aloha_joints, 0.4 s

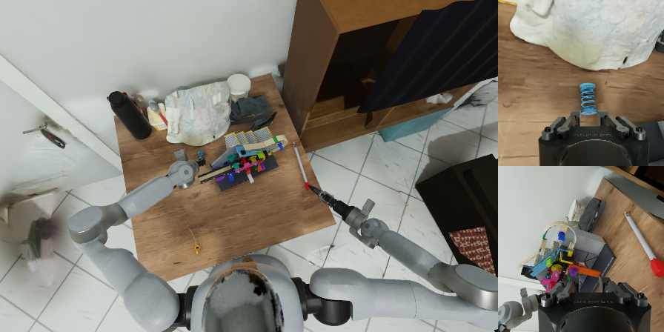R joints -41 -10 -49 114 132 -1 -37, 383 -294 161, 72 63 -30, -1 -43 -90, 30. L joints -4 -39 69 -93 -132 9 -43, 598 185 23, 52 -13 -85, 17 -95 25, 27. Camera 78 -21 1264, 36 -2 -93, -8 -100 -1
[-0.077, -0.685, 1.207, -1.617, -2.306, 0.164, -0.746, 0.26, -0.710, -0.172, -0.850, 1.988, 2.302, -0.011, -0.642, 0.30]

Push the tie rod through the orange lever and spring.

[-0.134, -0.567, 1.173, -1.683, -2.320, 0.248, -0.677, 0.00, -0.677, -0.110, -0.767, 2.076, 2.195, 0.037, -0.294, 0.22]
